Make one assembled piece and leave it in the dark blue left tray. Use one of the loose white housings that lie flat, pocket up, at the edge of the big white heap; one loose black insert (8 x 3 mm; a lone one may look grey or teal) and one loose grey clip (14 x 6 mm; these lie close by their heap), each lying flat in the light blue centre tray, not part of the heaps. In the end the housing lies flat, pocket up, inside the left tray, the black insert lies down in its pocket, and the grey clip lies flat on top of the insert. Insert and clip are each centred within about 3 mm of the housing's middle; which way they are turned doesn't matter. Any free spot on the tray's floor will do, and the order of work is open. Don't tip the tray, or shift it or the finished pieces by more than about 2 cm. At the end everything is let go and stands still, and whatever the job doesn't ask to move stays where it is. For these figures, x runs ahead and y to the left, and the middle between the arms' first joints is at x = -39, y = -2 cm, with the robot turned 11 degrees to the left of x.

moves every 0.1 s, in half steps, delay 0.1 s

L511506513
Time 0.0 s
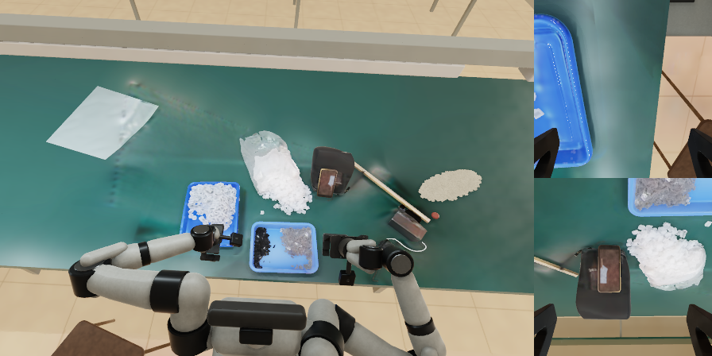C556 R565721340500583555400498503089e602712250 L459766348500600498496498400089e401679300

R502496501 L520510526
R502496501 L533518543500502500460
L540520554500504500460
L547522558500504500460e538530560
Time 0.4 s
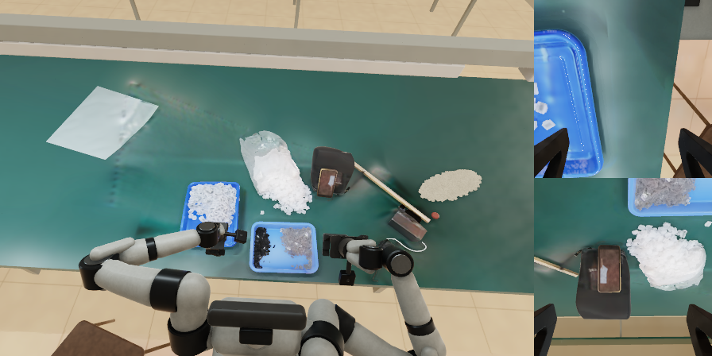C556 R565721340500583555400498503089e602712250 L465769355500600499494499400055e405684307

L548520557500504500476e542526558
L544516555500502500492
L547518554
L547518558501504498500
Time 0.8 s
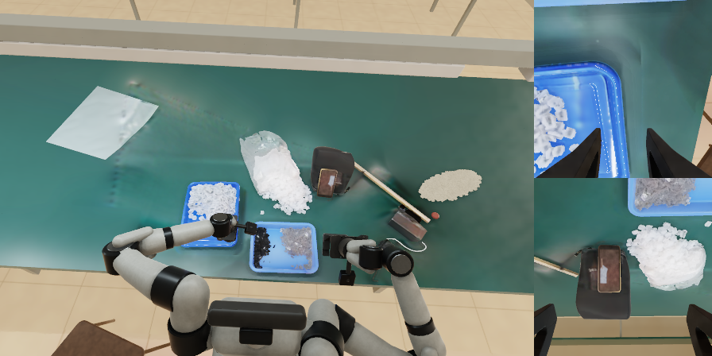C556 R565721340500583555400498503089e602712250 L474774366500600499493499400031e413690317

L546518556
L546520551
L550522553
L548520552500504500500
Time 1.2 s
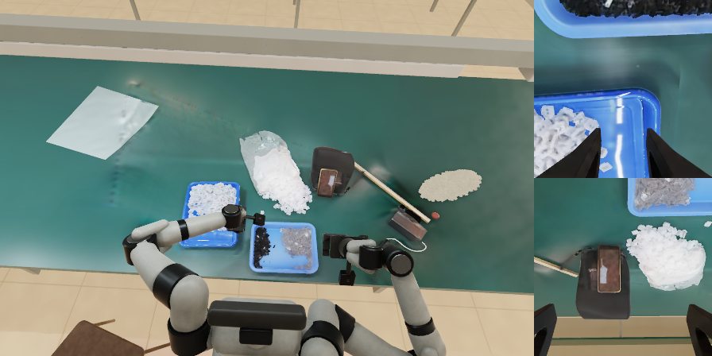C556 R565721340500583555400498503089e602712250 L481778377500600500493500400031e422696324

L549520550
L550520553
L548518552499504497500
L549520550
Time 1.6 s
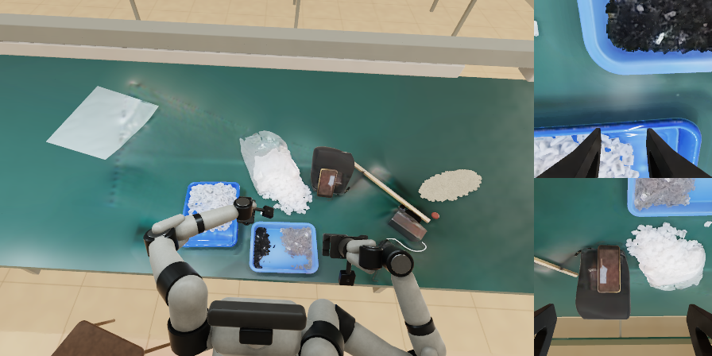C556 R565721340500583555400498503089e602712250 L490782388500600500492500400031e433701330

L546522551500504500500
L542518544
L543516537498504499500
L537516536
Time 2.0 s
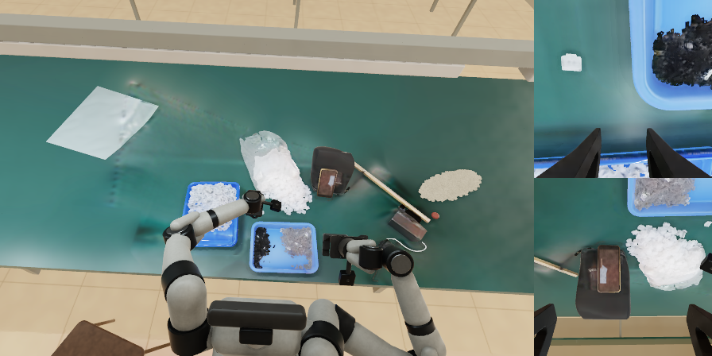C556 R565721340500583555400498503089e602712250 L498786398500600501490501400031e444704334

L531516530498504499500
L521508512
L514506511
L509510517
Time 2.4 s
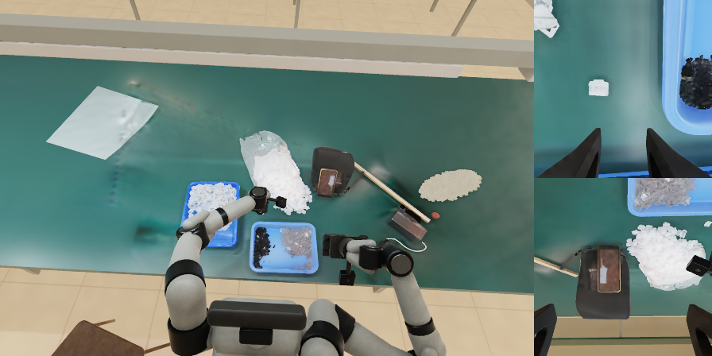C556 R565721340500583555400498503089e602712250 L502788402500600501489501401031e452706336

L511512516
L514510508
L512506507
L505506508
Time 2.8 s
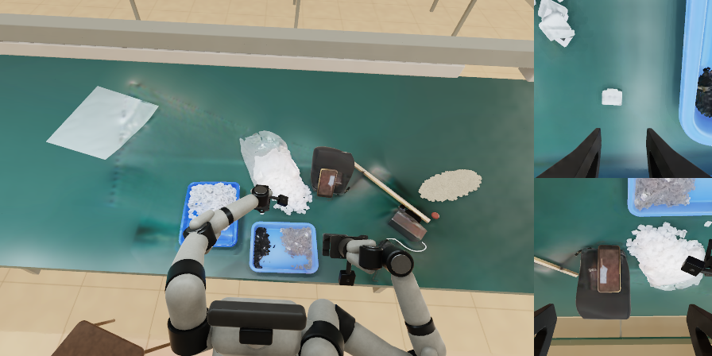C556 R565721340500583555400498503089e602712250 L505790405500600501489501401031e456707336

L501508505
L502508504
L502508504
L504508505
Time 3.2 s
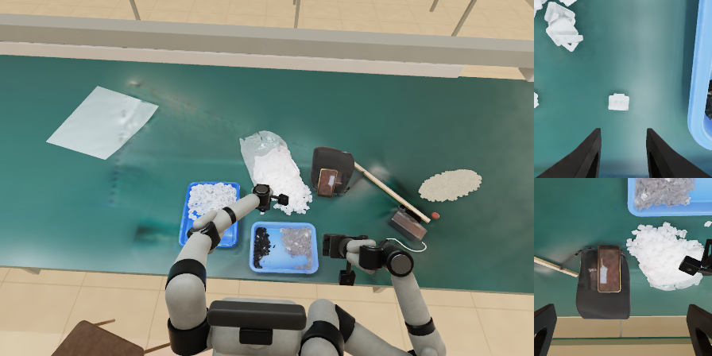C556 R565721340500583555400498503089e602712250 L505792407500600501489501401031e459707337

L502506504
hold
hold
hold
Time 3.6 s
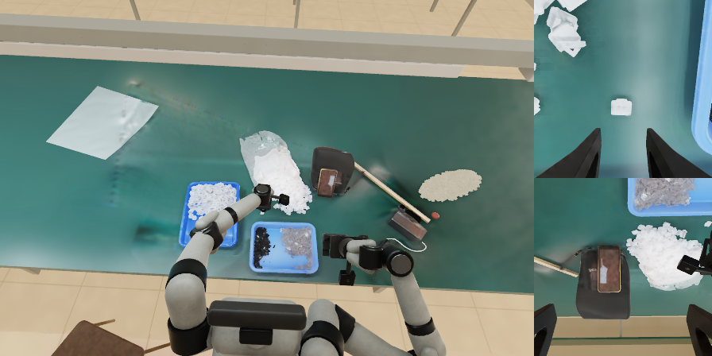C556 R565721340500583555400498503089e602712250 L506792407500600501489501401031e460707337

hold
hold
hold
hold
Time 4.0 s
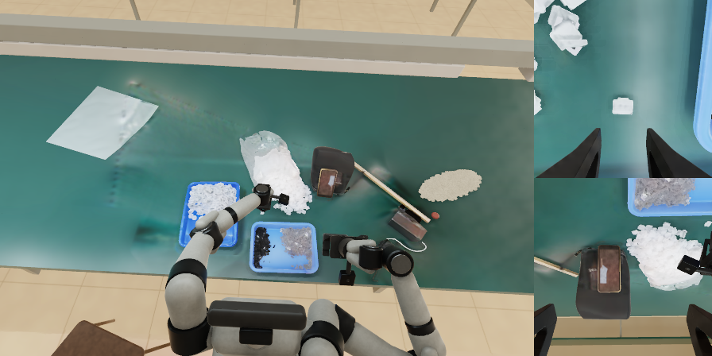C556 R565721340500583555400498503089e602712250 L505792407500600501488501401031e461708337

L496520500499504502500
L493538500500506500500
L494550499500506500500
L495550501500506500500
L503534502
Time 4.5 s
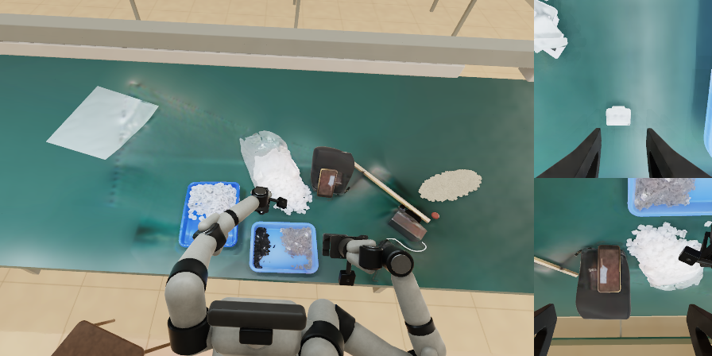C556 R565721340500583555400498503089e602712250 L503801407499600499484499401031e464710336

L509518501
L510508503
L503506507
L500506504
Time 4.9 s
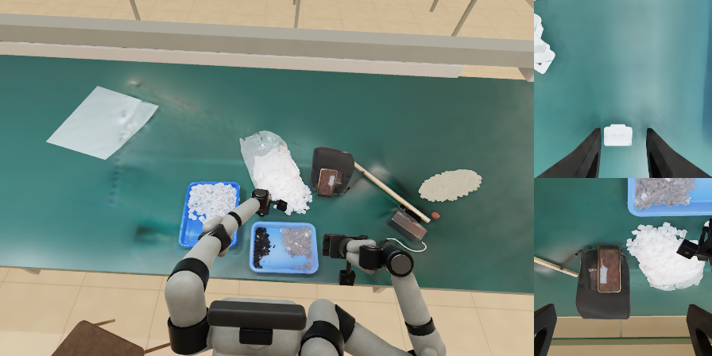C556 R565721340500583555400498503089e602712250 L504804407500600499483499401031e467711336

L501506503
L502504504503500499495
L501504503503500499495
L502504501503500499495
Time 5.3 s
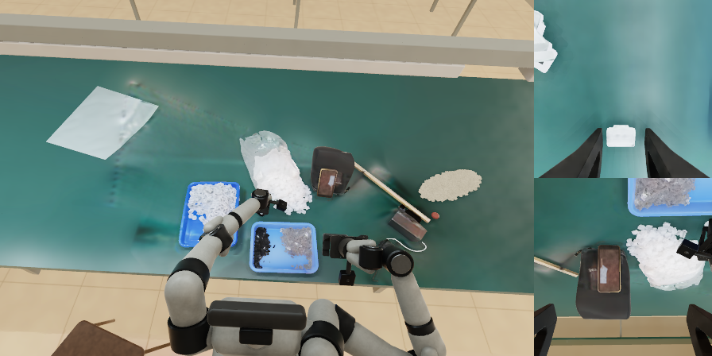C556 R565721340500583555400498503089e602712250 L504804407499600499484499401026e467711336

L500504500501500498495
L500504500501500498495
L501504498500500500495
L502504497500500500495
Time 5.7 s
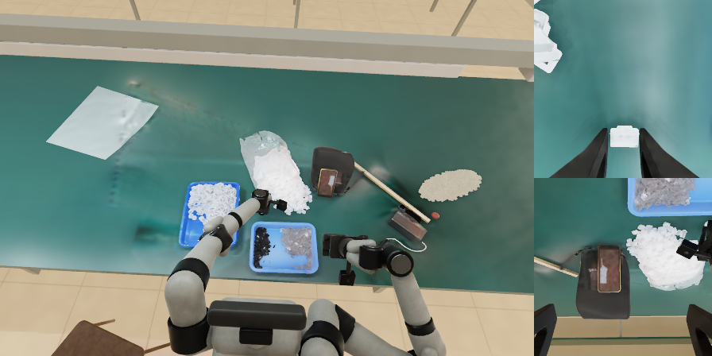C556 R565721340500583555400498503089e602712250 L504804408500600500484500401020e467711336

L500502496498500499495
L499502497498498499495
L499504497500498500495
L499502497500500500495
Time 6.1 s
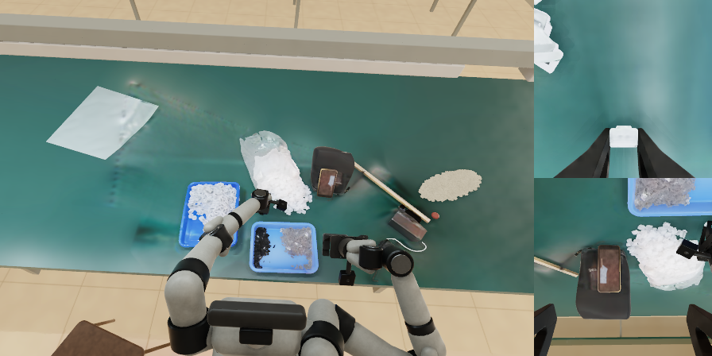C556 R565721340500583555400498503089e602712250 L504804408500600501484501401018e467711336

L502490497498500499508
L502480497
L500454500
L493430508
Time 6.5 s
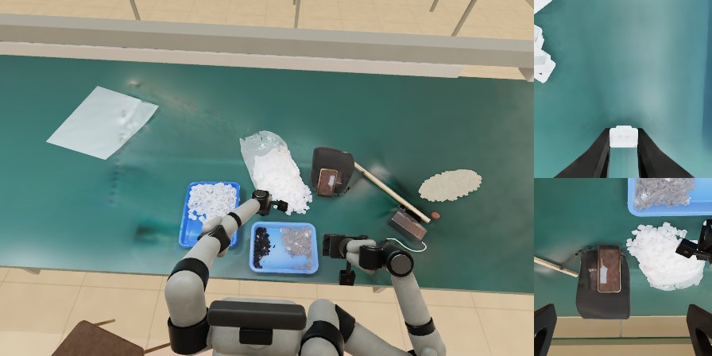C556 R565721340500583555400498503089e602712250 L506802405501600499483499402018e464710336

L488422516
L487430513
L489460507
L491480507
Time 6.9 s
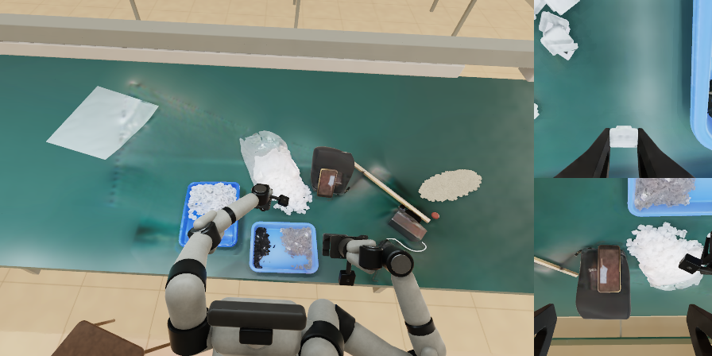C556 R565721340500583555400498503089e602712250 L505791407501600500483500402018e459707337

L492492505
L495492504
L496492502
L495492504
L498494503
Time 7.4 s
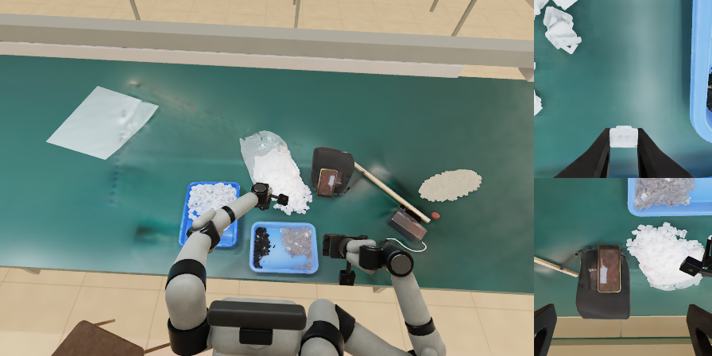C556 R565721340500583555400498503089e602712250 L505791407501600500483500401018e458706337

L500494504
hold
hold
hold
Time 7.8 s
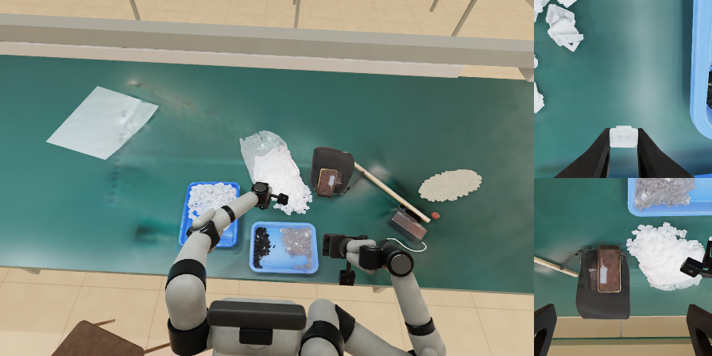C556 R565721340500583555400498503089e602712250 L504790407501600500483500401018e456706337

hold
L488500488
L474500477500496500500
L452502464500492500500
L435502461502490501500
L451504477502494501500
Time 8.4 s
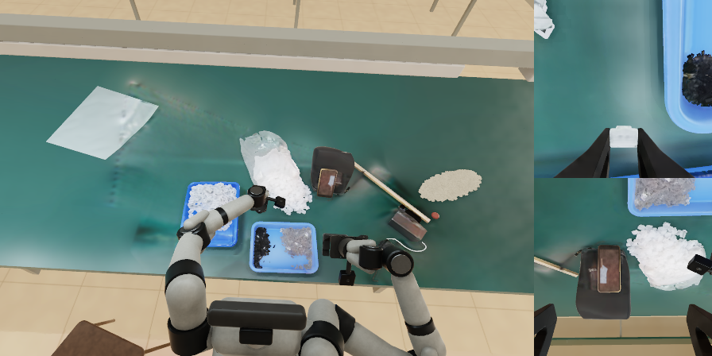C556 R565721340500583555400498503089e602712250 L498790400501600499487499401018e448706335

L453502477502494501500
L453500465
L442502456502494501500
L430504461503492502500
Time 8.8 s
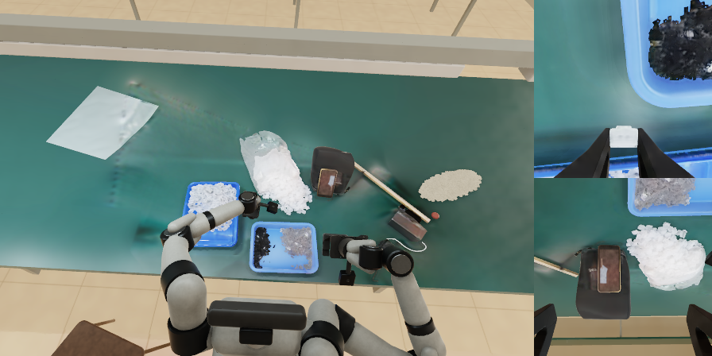C556 R565721340500583555400498503089e602712250 L490789393501600499490499401018e437704331

L435504456502492501500
L441504455500494500500
L439510454500492500500
L437512450500492500500
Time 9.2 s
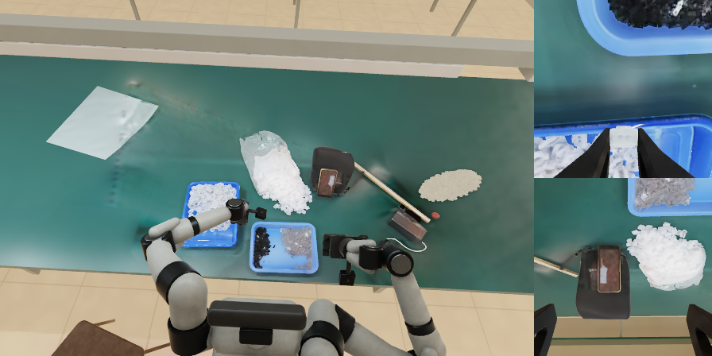C556 R565721340500583555400498503089e602712250 L478789385501600500494500400018e425702326

L445512455500494500500
L453526465502494501500
L467536473502494501500
L477538472498494499500
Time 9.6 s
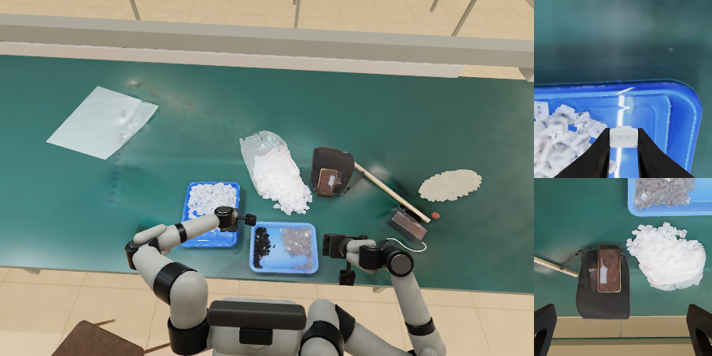C556 R565721340500583555400498503089e602712250 L469792379500600500498500400018e418701321

L488536481
L494530494500496500500
L498528499
L501524503
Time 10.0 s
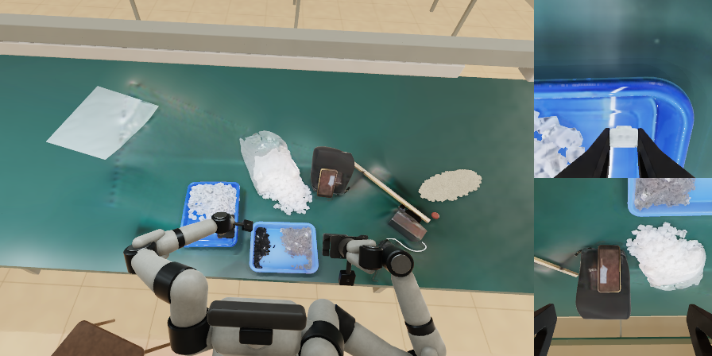C556 R565721340500583555400498503089e602712250 L467798375500600498501498400018e417704320

L504516505
L503514507
L502512508
L503514507
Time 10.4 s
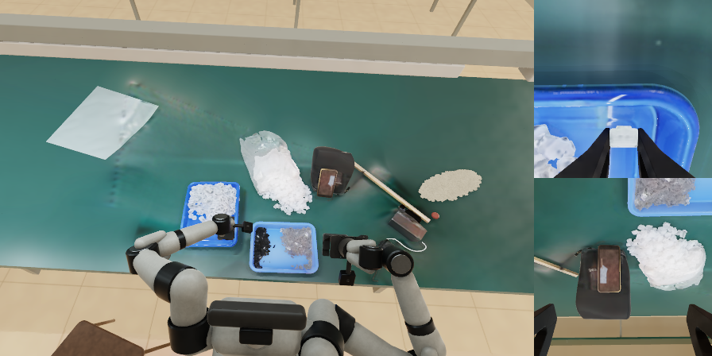C556 R565721340500583555400498503089e602712250 L467801375500600497502497400018e418706320

L503512507
L502512508
L502510508
L502506508
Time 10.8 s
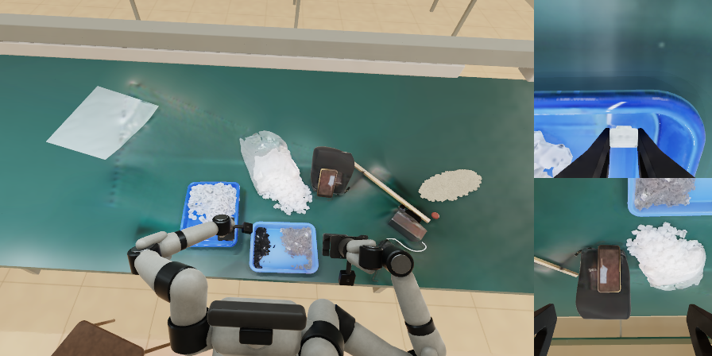C556 R565721340500583555400498503089e602712250 L467803375499600497502497400018e419707320

L505504508
L505502508
L503502507
L502502504
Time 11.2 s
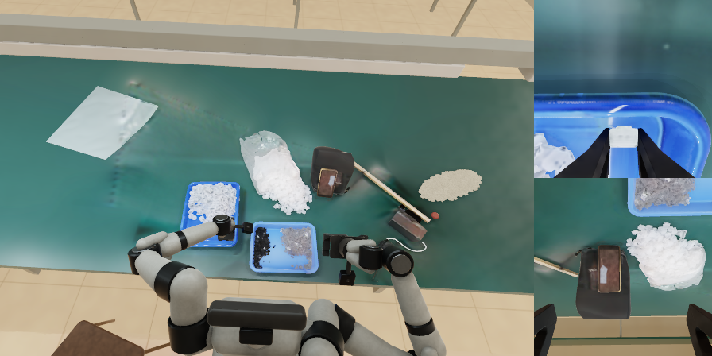C556 R565721340500583555400498503089e602712250 L467803375500600498502498400018e419707320

hold
hold
L501500503503500499514
L501500503503500499512
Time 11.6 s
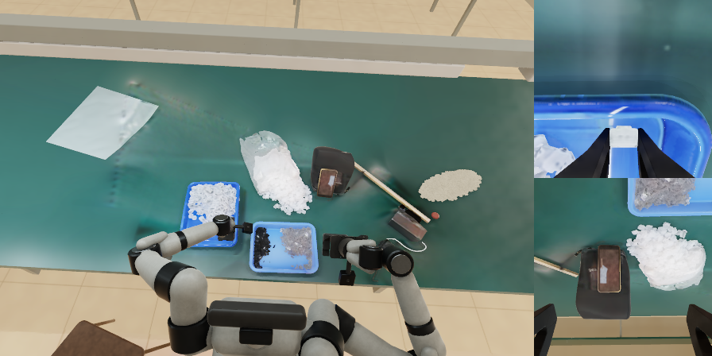C556 R565721340500583555400498503089e602712250 L467803375500600498502498400020e419708320

L500500500500500500509
L500500500
hold
hold
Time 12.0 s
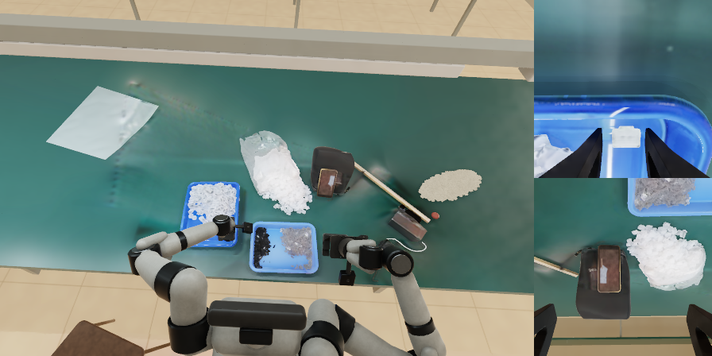C556 R565721340500583555400498503089e602712250 L467803376500600499502499400029e418706319

L496460500500500500495
L488422500500500500495
L482430499500500500495
L471468499499498502495
L473496486495498501495
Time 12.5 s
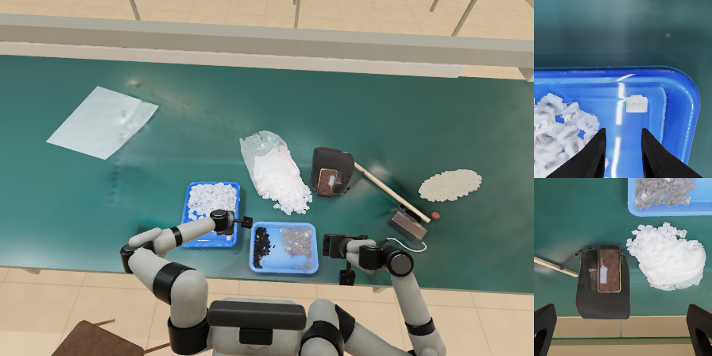C556 R565721340500583555400498503089e602712250 L465792378500600502501502400021e415701319

L479500485495498501495
L488498488496500500495
L491496488497500498495
L491496488
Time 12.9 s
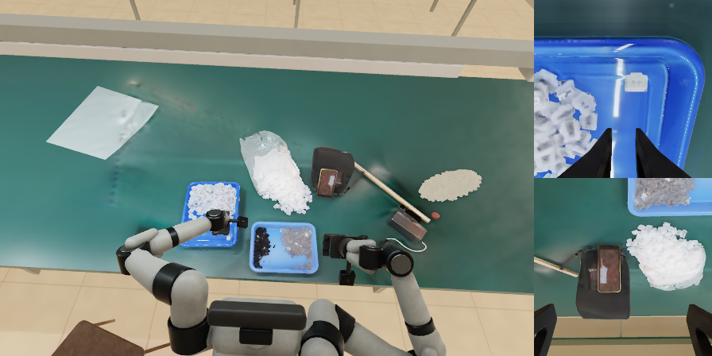C556 R565721340500583555400498503089e602712250 L462792377499600501501501400014e414700318

L490496489
L492496490
L496496491
L500498493
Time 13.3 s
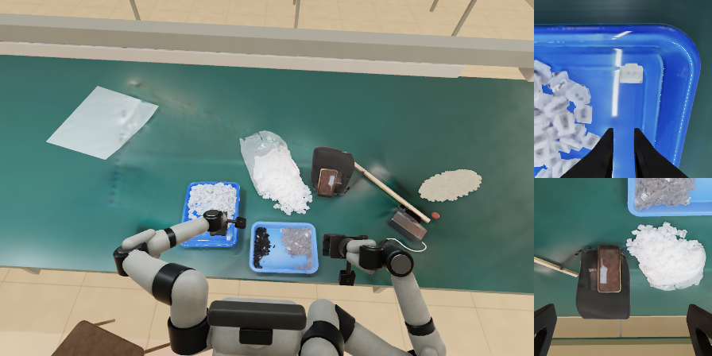C556 R565721340500583555400498503089e602712250 L460792377499600501502501400014e413699317

L501498494
L502498492
L501498494
L501498494
L500498496
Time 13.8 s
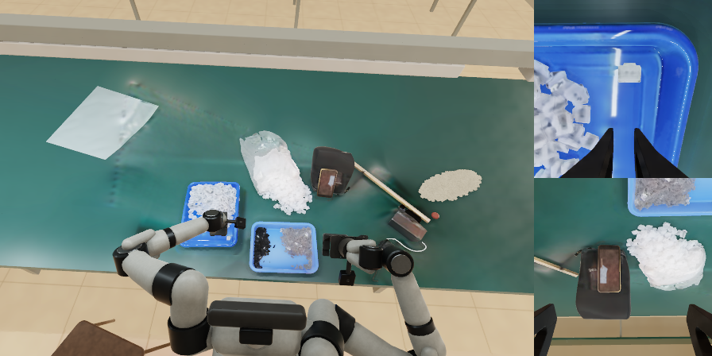C556 R565721340500583555400498503089e602712250 L460792376500600500502500400014e413699317

L500498496
hold
hold
hold
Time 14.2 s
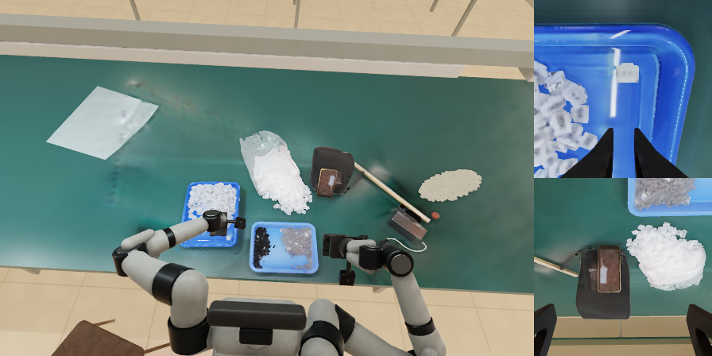C556 R565721340500583555400498503089e602712250 L460792376500600500502500400014e413698316

hold
L508498495499510502500
L517500491499518502500
L527500490500530500500
L533498487501536498500
L544496482503540499500
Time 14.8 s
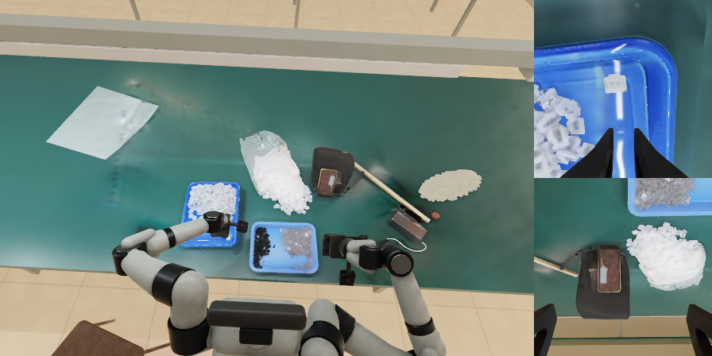C556 R565721340500583555400498503089e602712250 L464792373501600499484499401014e413697317

L549496480502540501500
L553498478502540501500
L559496479503540499500
L557496478503540499500
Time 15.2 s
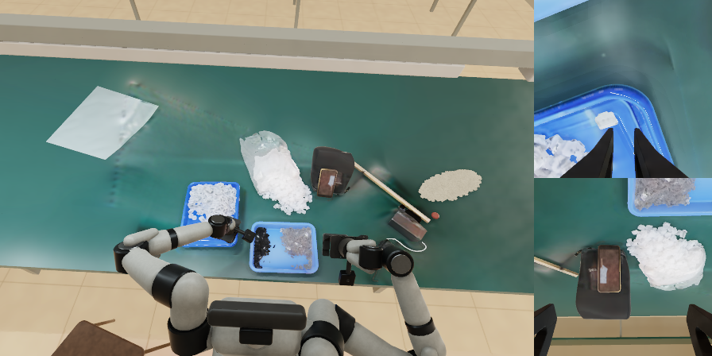C556 R565721340500583555400498503089e602712250 L473791368500600499458499409014e414695318

L555496479503540499500
L555496479503540499500
L557498478502540501500
L558498477502540501500
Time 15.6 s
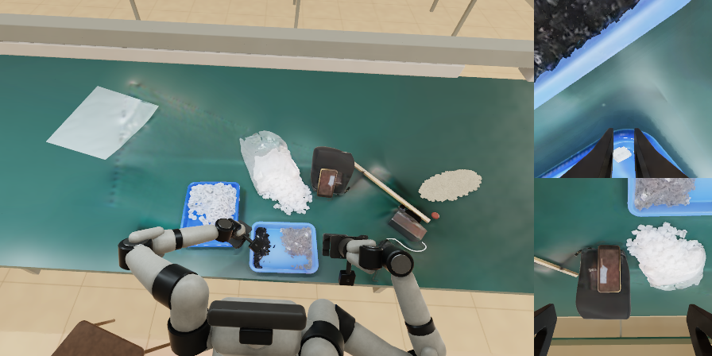C556 R565721340500583555400498503089e602712250 L483791363500600499436499423014e417695320

L558498477503540499500
L555498479503540499500
L553498478501540498500
L555498479502540501500
